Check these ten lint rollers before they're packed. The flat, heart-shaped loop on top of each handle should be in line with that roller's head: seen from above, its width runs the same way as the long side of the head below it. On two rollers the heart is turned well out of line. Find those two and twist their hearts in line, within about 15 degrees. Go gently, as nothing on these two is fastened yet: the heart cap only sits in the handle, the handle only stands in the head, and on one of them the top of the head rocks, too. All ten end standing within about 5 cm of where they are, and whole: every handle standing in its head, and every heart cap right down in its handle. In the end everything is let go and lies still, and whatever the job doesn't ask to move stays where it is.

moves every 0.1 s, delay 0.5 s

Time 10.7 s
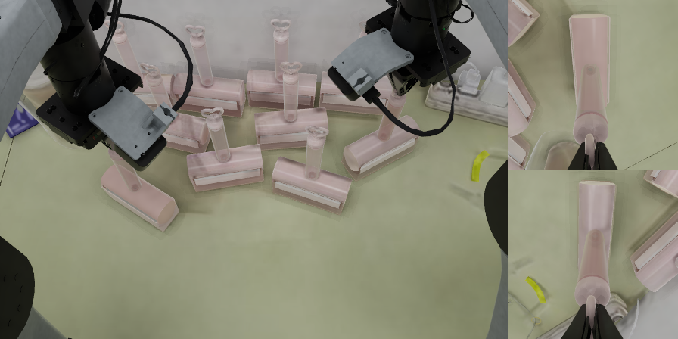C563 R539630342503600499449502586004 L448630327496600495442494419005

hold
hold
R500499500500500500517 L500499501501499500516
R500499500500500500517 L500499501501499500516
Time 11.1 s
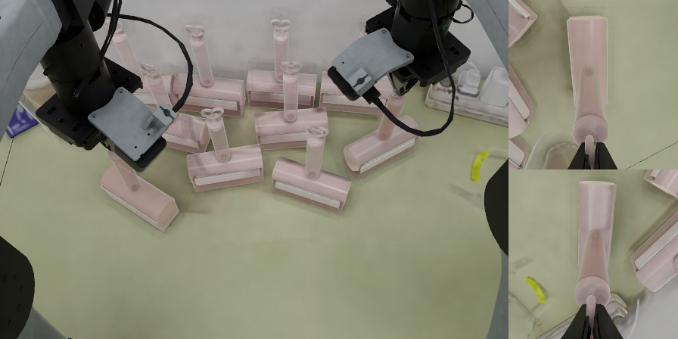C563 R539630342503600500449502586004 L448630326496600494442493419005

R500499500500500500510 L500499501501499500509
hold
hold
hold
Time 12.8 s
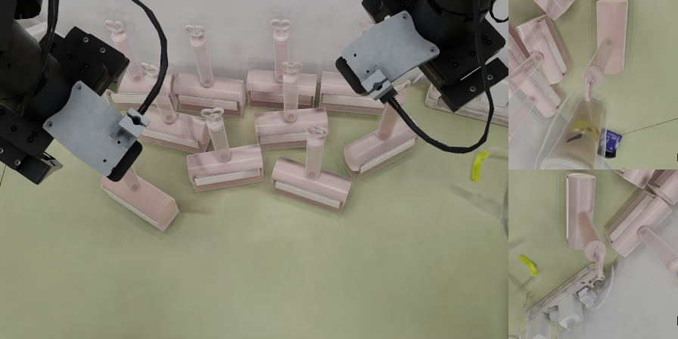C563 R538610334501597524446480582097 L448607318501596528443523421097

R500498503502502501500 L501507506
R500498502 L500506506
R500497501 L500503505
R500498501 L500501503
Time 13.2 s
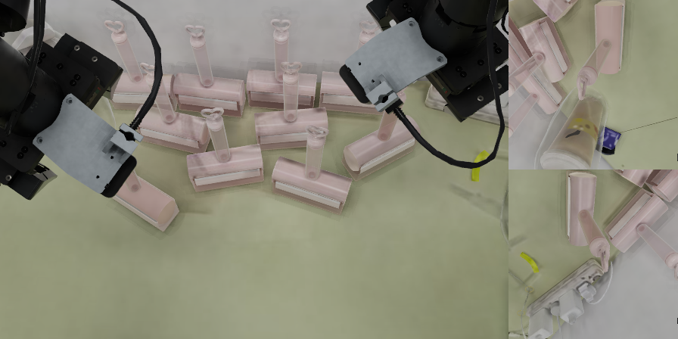C563 R538609333501597526446479582097 L448607316502596528443524421097

R501498500
R501498499
R501498499
hold
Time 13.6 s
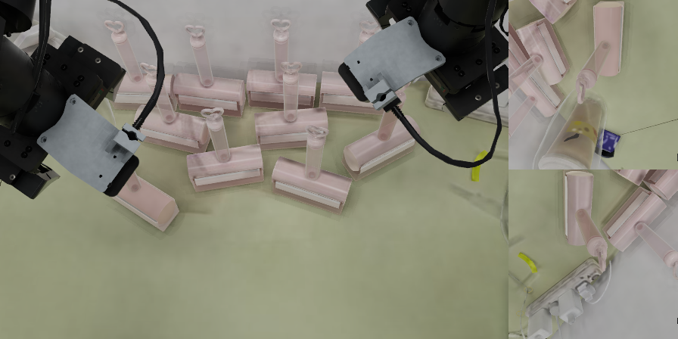C563 R538609334501596527447478582097 L448608317501596527443523421097

hold
hold
hold
hold
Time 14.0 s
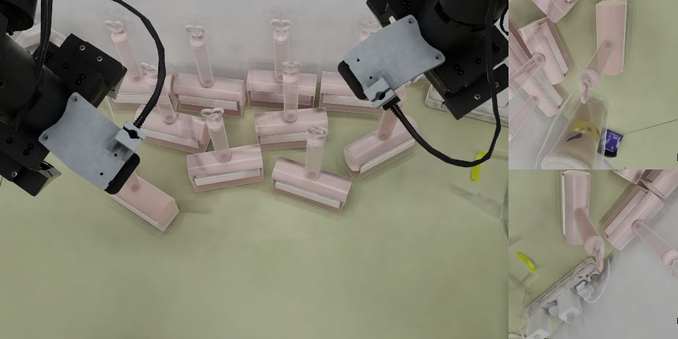C563 R538609334500596528448477582097 L449609318502596528442523422097

hold
hold
hold
hold
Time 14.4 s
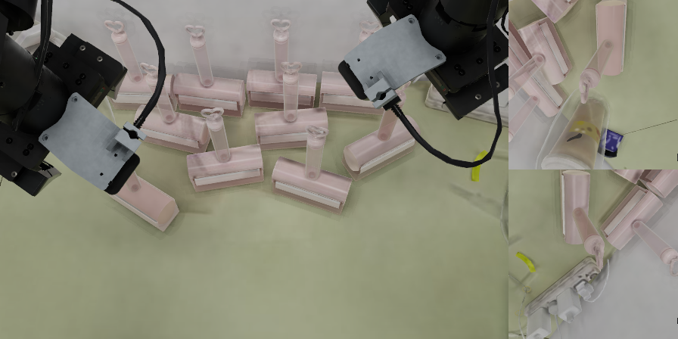C563 R538609334500596528448476582097 L449609318502596528442523422097

hold
hold
hold
hold
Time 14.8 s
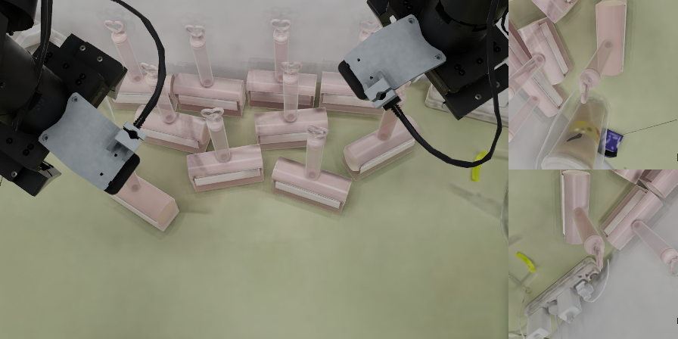C563 R538609334500596528448476582097 L449609318502596528442523422097

hold
hold
hold
hold
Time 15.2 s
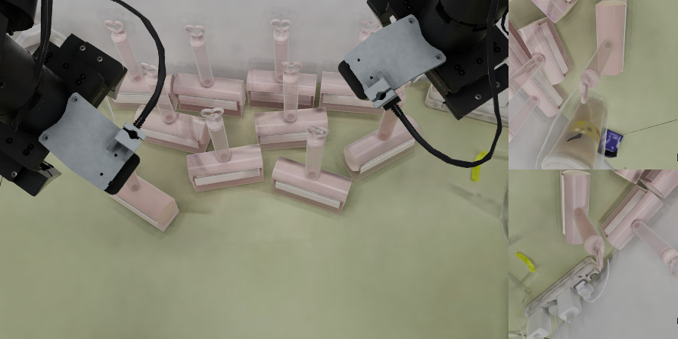C563 R538609334500596528448476582097 L449609318502596528442523422097

done
